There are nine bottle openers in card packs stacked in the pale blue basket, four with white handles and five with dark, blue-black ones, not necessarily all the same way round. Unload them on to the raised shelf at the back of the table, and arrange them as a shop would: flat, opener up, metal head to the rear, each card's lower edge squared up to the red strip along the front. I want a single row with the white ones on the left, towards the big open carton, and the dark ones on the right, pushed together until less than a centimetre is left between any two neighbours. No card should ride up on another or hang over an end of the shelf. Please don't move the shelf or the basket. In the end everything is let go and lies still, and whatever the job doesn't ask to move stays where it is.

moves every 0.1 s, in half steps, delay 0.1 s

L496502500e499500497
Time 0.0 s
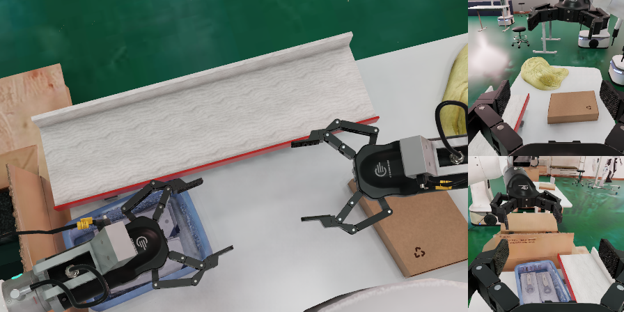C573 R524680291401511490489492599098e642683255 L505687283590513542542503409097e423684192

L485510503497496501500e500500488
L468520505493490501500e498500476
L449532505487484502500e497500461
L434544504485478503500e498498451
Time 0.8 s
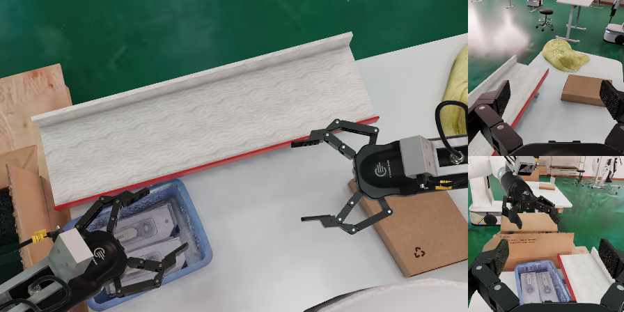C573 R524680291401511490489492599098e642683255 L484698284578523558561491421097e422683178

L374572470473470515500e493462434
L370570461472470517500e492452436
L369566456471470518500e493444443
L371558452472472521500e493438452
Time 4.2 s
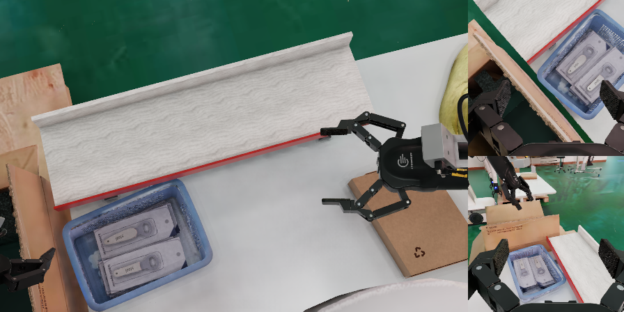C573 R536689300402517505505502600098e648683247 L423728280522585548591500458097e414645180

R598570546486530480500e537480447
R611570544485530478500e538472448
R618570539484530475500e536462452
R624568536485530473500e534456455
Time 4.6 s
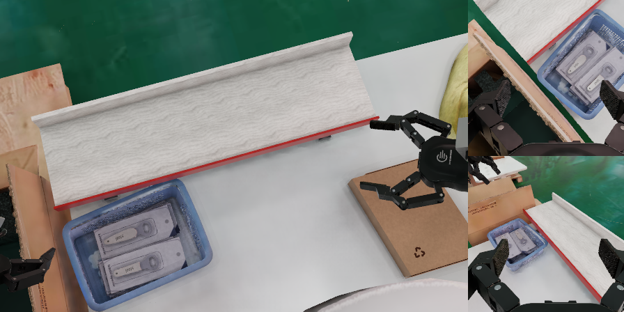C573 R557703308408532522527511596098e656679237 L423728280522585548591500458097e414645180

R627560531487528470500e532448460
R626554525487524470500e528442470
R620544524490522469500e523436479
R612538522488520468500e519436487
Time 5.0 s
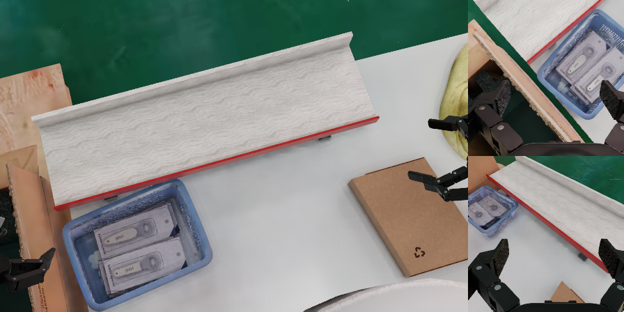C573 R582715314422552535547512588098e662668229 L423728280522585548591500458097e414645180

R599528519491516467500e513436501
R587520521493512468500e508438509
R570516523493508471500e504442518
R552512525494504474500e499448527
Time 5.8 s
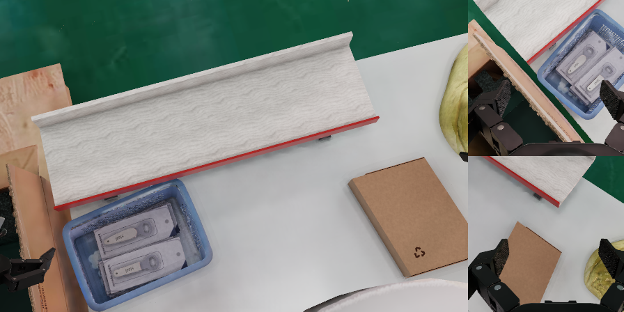C573 R608722323451579536561501580098e663647236 L423728280522585548591500458097e414645180

R486516520497496489500e486492538
R479520516496496491500e485496535
R477520512497496494500e487500532
R476516510e487502527
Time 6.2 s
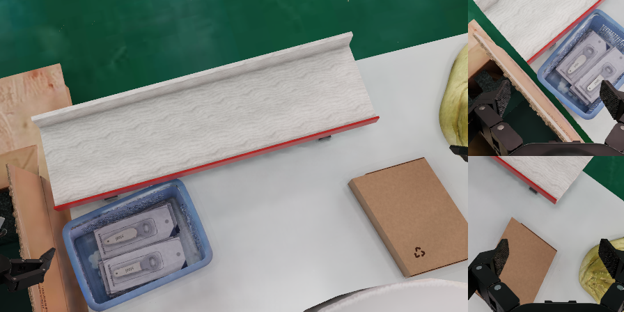C573 R605726327456583533559499581098e660645243 L423728280522585548591500458097e414645180

R480514507497498498500e490504522
R485512506e491502520
R489506503e493502512
R497504501e498500503
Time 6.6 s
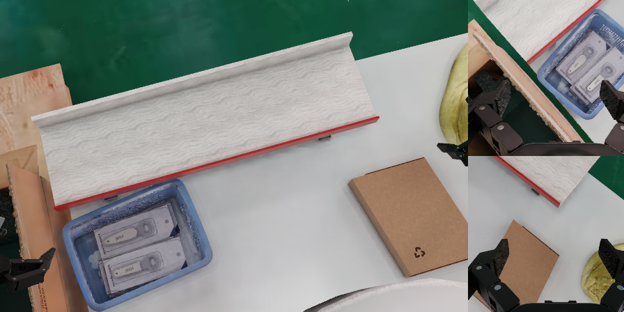C573 R602728328457585531558500582098e658646247 L423728280522585548591500458097e414645180

hold
hold
hold
hold
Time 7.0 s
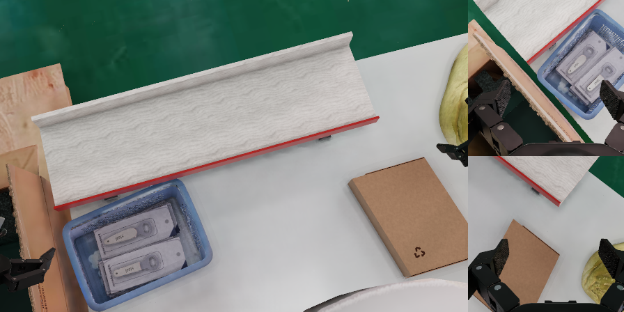C573 R602729328457585531558500581098e658646247 L423728280522585548591500458097e414645181

L511512497500508500460
L521526496500514500460
L534542492498520499460
L544554488497526501466
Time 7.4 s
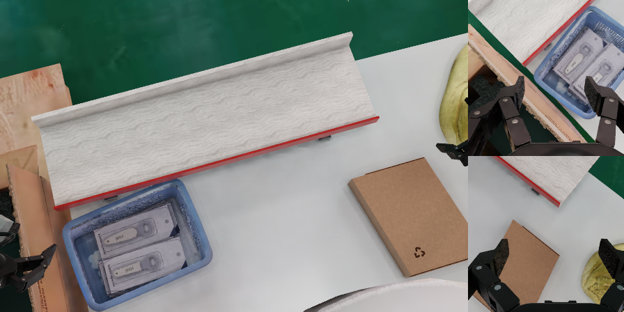C573 R601729328457585531558500582098e658646247 L426731279525585547587501451063e414646182

L549558486497528501478
L549558486498526499488
L538546489497520498500
L536548488496520500500
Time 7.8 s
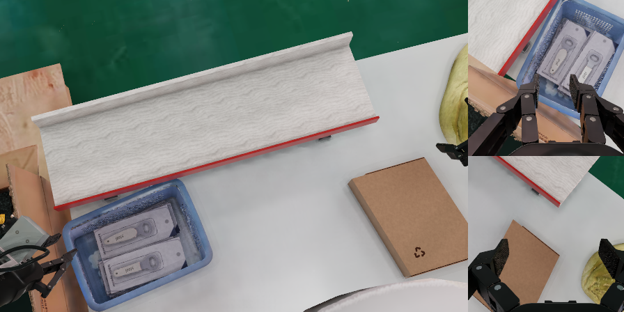C573 R601729328457585531558500582098e658646247 L435741277533585540576501435035e414648185

L545552489497526501500
L539546488498520499500
L538546489498520499500
L541552489500524500500
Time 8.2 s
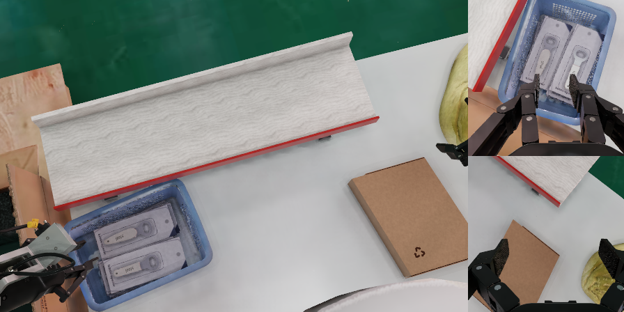C573 R601729328457585531558500582098e658646247 L443750275539586533564501423035e414651191

L541546489498522499500
L535542490496520500500
L532538493497520501500
L534536489498518499500
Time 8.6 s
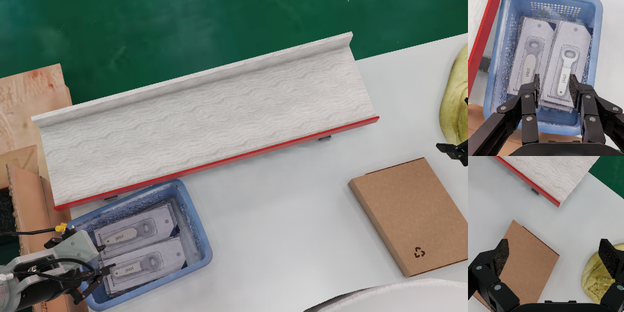C573 R601729328457585531558500582098e658646247 L450759273543586527551501414035e415654197

L524530490498514499500
L517524494497512501500
L516520495500512500500
L512518495500512500500
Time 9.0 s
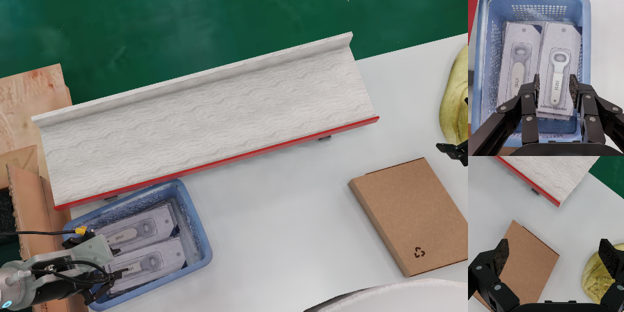C573 R601729328457585531558500582098e658646247 L455764272545586521542501409035e417657202

L507516495498508499500
L512510500498508499500
L510508499
L507510499500508500500
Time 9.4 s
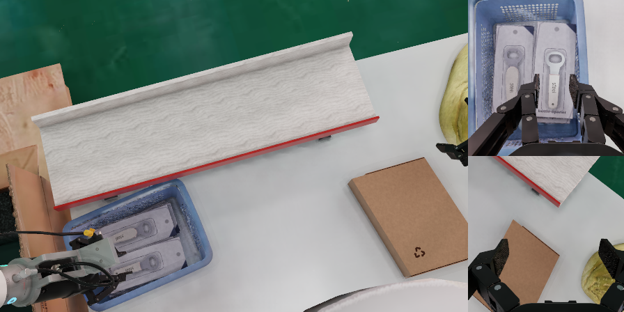C573 R601729328457585531558500582098e658646247 L456767271547587518536500407035e418659206

L501514498500512500500
L503508499500508500500
L506502501
hold
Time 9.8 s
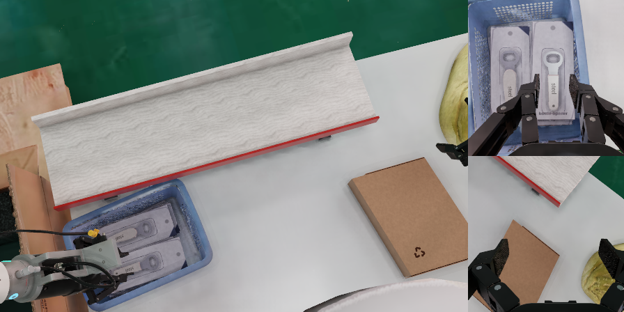C573 R601729328457585531558500582098e658646247 L457769271547587515530500405035e419660209

hold
hold
L499514502
L500528500
L499542497
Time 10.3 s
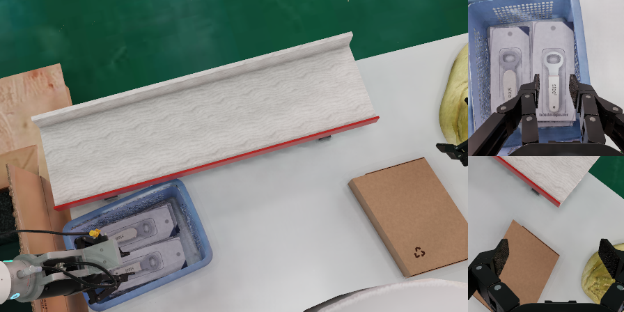C573 R601729328457585531558500582098e658646247 L457771271547587515530500405035e419661209

L501542498
L501536498
L503528499
L502524501
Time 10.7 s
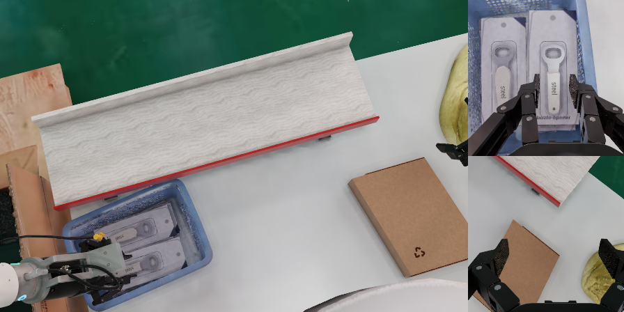C573 R601729328457585531558500582098e658646247 L457778271547587515530500405035e421665211

L502520501
L502516501
L502512501
L500512500
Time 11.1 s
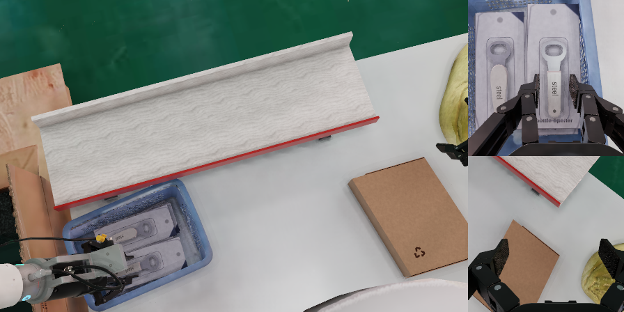C573 R601729328457585531558500582098e658646247 L457782271547587515530500405035e422668212

L499514502500498500500
L500514500
L500506500500500500466
L499502502500500500466
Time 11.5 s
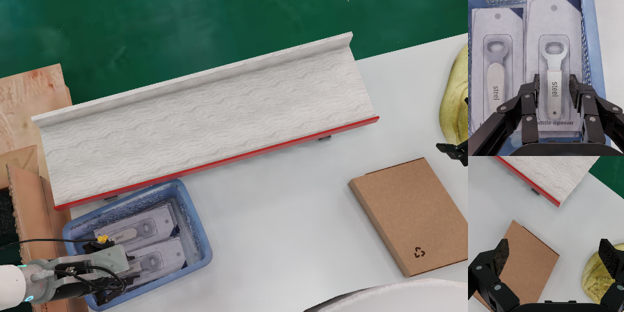C573 R601729328457585531558500582098e658646247 L457785271547587515531500405029e423669212

L499500502500500500477
L500500500500500500481
L500498500500500500481
L500498500500500500481
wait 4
L499478502
L500458500
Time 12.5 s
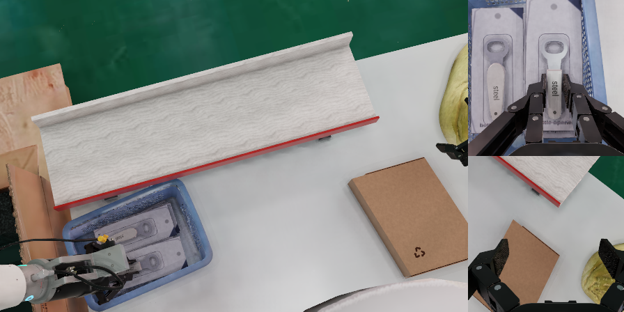C573 R601729328457585531558500582098e658646247 L457784271547587515531500405020e422669212

L495428504500498500490
L491412504
L480418523502484501490
L471434539502468501490
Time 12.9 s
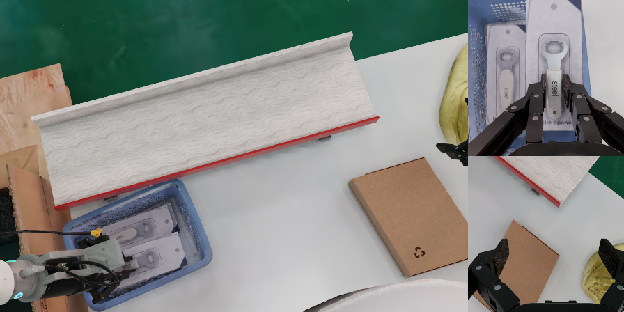C573 R601729328457585531558500582098e658646247 L457770272548587516534499406020e419661209

L464466544502462501490
L464488548503462502490
L466502545501462503490
L467502546502462501490
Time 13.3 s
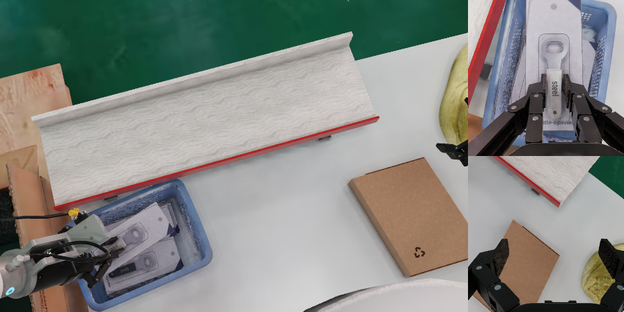C573 R601729328457585531558500582098e658646247 L451764281541587528558499419020e417657203

L466500548502462501490
L466502543502462501490
L467500546502464501490
L467498546502464501490
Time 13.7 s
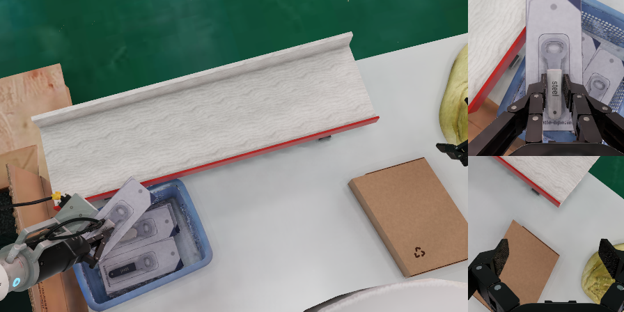C573 R601729328457585531558500582098e658646247 L445764290532587539579498439020e416656200

L468498549502464501490
L471498548501464503490
L470498550501464503490
L475496552503466502490
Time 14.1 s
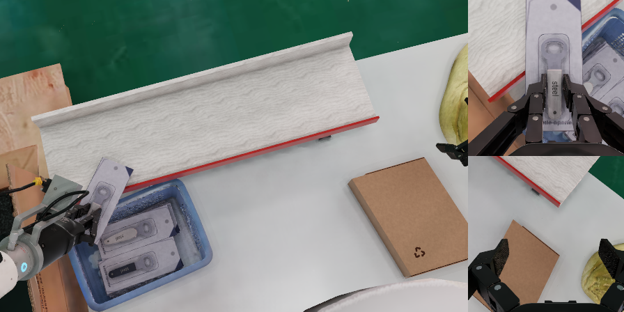C573 R601729328457585531558500582098e658646247 L438765299520587545594497465020e416654202

L472496553503466502490
L475498552501468503490
L475496552501466503490
L477496553501466503490
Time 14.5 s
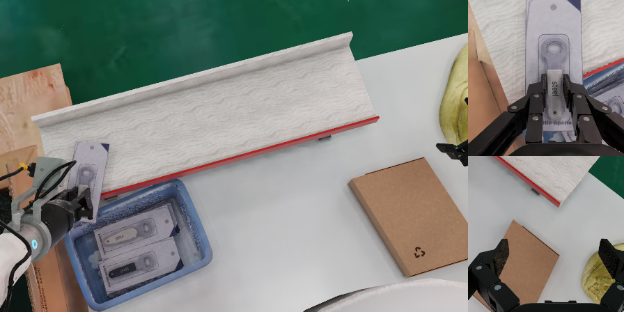C573 R601729328457585531558500582098e658646247 L432765308506587549600497493020e418652208

L478498552501468503490
L480500548503470504490
L488500530502484505490
L495512518500492504490
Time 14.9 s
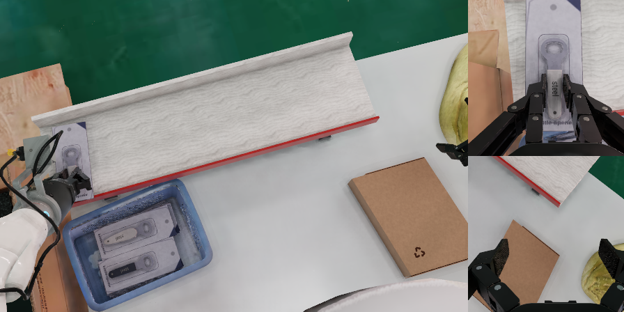C573 R601729328457585531558500582098e658646247 L427764317493586550598497517020e422652218

L493522512497488501490
L491524511497488501490
L497518510500492500490
L502516505
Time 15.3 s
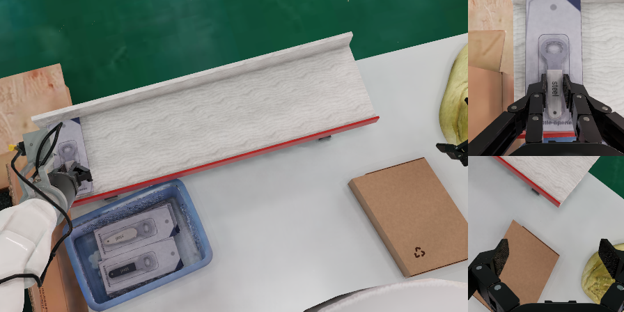C573 R601729328457585531558500582098e658646247 L425767320489586549597498526020e424653222

L502518501
L502518501
L500518500500498500490
L502514501
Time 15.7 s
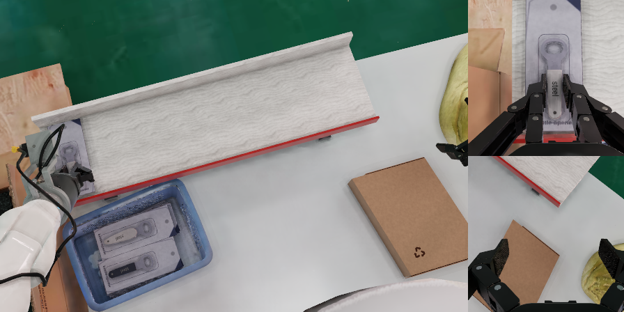C573 R601729328457585531558500582098e658646247 L425770320488586549596498527020e425655223

L503508502
hold
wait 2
L503502499500500500505
L506502494
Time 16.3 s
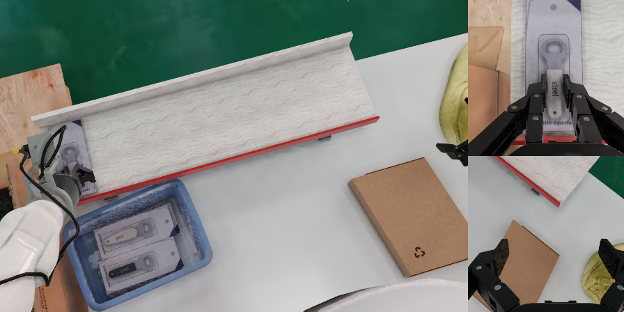C573 R601729328457585531558500582098e658646247 L425771320488586549596498527020e425656223

L506504494
L501508494
L498506495502500501508
L499504497
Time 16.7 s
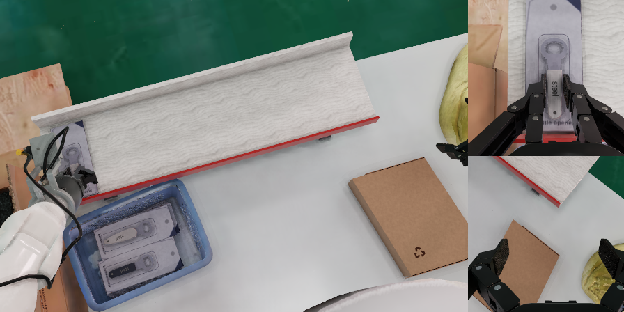C573 R601729328457585531558500582098e658646247 L426772320488586549596498527020e425656223

L499502497500502500514
hold
L498500499500498500511
hold
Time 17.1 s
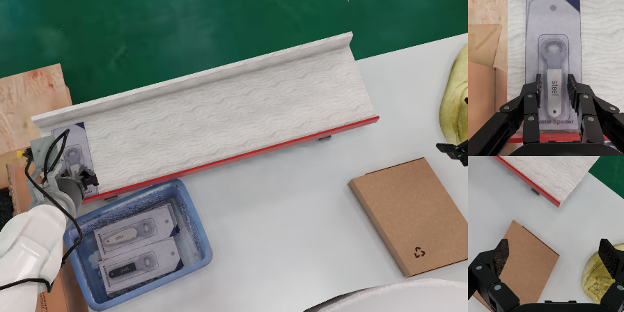C573 R601729328457585531558500582098e658646247 L426772319488586550596498527032e425657223

hold
hold
hold
hold
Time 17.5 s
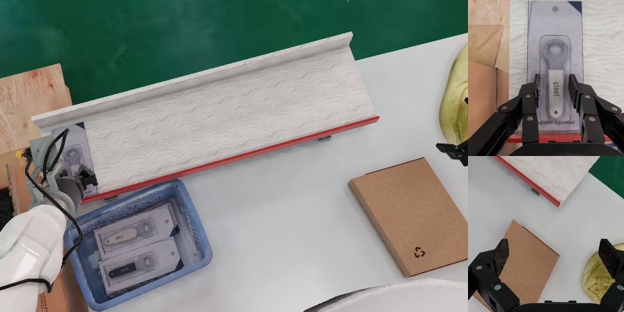C573 R601729328457585531558500582098e658646247 L425772319487586550596499527033e425656222

L502484497499508502500
L503470495499516502500
L501460489499522502500
L503462483499526502500
L514474476499530502500
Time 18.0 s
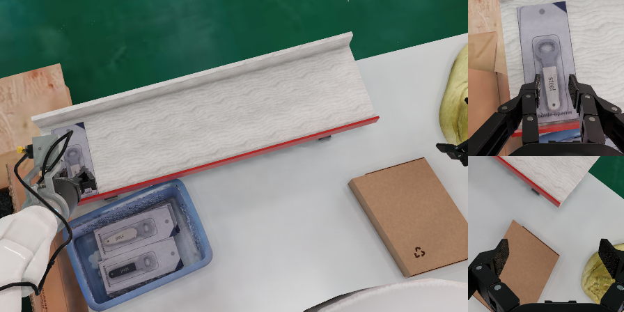C573 R601729328457585531558500582098e658646247 L428767318493586550599501512033e423653219

L517486470499532502500
L521496463499534502500
L520496465499534502500
L522496464499534502500
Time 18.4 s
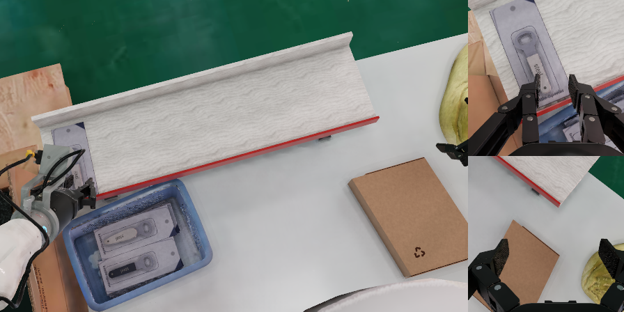C573 R601729328457585531558500582098e658646247 L433764312504587549599504484033e419651212

L522502462497532501500
L521504459497534501500
L523504460497534501500
L523504460496534503500
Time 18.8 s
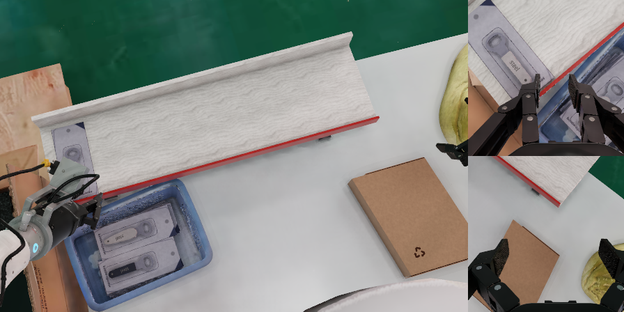C573 R601729328457585531558500582098e658646247 L438764305515587546590507457033e418652207

L524504458496534503500
L524502461496534503500
L524504461496536503500
L526504462496536503500
